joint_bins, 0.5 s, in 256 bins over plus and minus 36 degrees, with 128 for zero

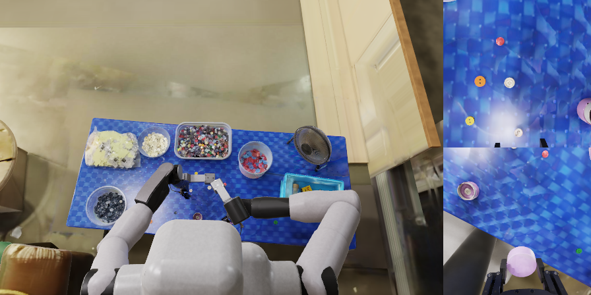R joints 51 37 -103 -112 124 27 -68, 208 -79 184, 1 0 -100, 44 -90 0, 42. L joints -19 16 45 -59 41 22 -60, 360 110 47, 0 -16 -99, -100 0 0, 58. Camera 58 -22 1419, 34 -2 -94, -2 -100 1

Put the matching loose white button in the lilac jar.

128 128 128 128 128 128 128 0 125 122 129 142 128 122 134 93
